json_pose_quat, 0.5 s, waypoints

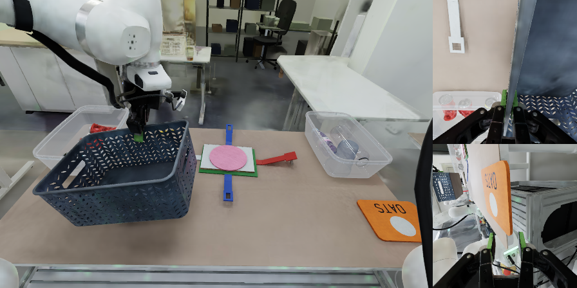R 230 -677 25, 3 91 -42, -2 -42 -91, 40. L 406 215 194, -8 16 -98, -100 1 8, 5. Camera -82 23 555, 79 -4 -61, -1 -100 5
{"right": {"position": [0.230, -0.677, 0.025], "rotation": [0.539, -0.842, 0.018, -0.007], "gripper": 0.040}, "left": {"position": [0.406, 0.215, 0.194], "rotation": [0.028, -0.697, 0.711, 0.084], "gripper": 0.005}}

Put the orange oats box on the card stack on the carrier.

{"right": {"position": [0.231, -0.678, 0.025]}, "left": {"position": [0.384, 0.253, 0.148], "rotation": [0.098, -0.690, 0.702, 0.146], "gripper": 0.000}}
